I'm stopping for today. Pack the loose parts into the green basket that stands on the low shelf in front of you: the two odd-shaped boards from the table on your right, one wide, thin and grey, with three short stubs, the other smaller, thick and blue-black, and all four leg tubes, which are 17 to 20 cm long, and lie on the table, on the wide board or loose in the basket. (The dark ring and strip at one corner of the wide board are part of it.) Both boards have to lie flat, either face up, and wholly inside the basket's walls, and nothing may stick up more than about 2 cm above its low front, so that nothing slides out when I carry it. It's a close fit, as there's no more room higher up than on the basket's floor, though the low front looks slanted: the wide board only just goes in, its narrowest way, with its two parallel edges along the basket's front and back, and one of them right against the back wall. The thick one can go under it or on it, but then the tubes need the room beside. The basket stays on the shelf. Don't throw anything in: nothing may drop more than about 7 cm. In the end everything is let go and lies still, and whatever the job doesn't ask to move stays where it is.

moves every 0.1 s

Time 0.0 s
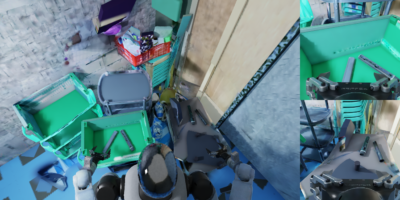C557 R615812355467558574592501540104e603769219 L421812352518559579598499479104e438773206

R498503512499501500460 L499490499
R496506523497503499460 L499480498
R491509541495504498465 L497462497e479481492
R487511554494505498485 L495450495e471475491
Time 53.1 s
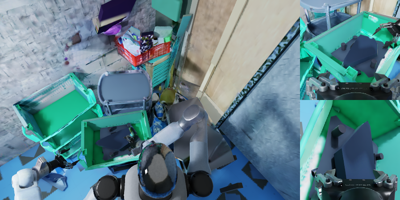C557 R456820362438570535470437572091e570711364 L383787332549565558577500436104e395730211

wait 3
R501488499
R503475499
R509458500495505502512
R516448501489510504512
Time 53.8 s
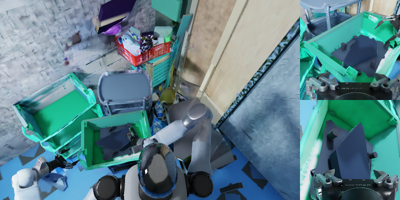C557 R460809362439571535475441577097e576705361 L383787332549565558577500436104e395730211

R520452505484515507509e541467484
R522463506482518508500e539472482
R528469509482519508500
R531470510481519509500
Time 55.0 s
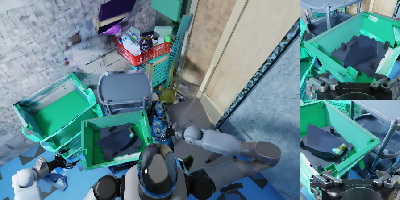C557 R518786372442571540550493586103e641706305 L383787332549565558577500436104e395730211

R550499510496511505500e521529438
R543499510497509504500
R531499507498507502500
R523499506499505501500
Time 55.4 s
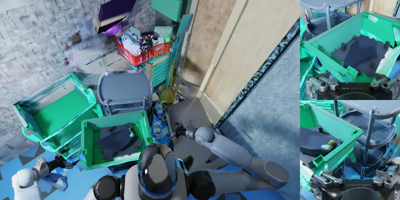C557 R536786375443570544561500579103e646718283 L383787332549565558577500436104e395730211

R511500503
R504500503
hold
hold
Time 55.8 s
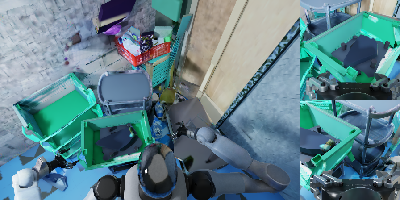C557 R538786375444569545562500578103e647720281 L383787332549565558577500436104e395730211

hold
hold
hold
hold
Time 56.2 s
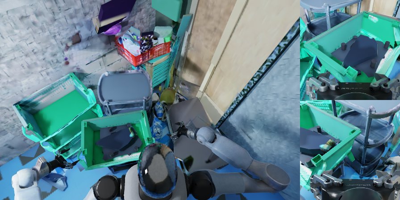C557 R538786375444569545562500578103e647720281 L383787332549565558577500436104e395730211

hold
hold
hold
hold
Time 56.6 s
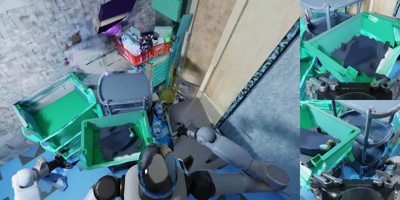C557 R538786375444569545562500578103e647720281 L383787332549565558577500436104e395730211

hold
hold
hold
hold
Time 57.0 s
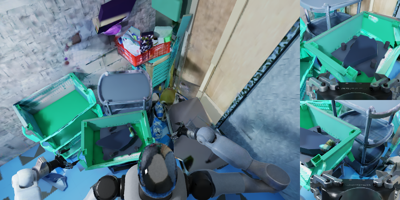C557 R538786375444569545562500578103e647720281 L383787332549565558577500436104e395730211

done
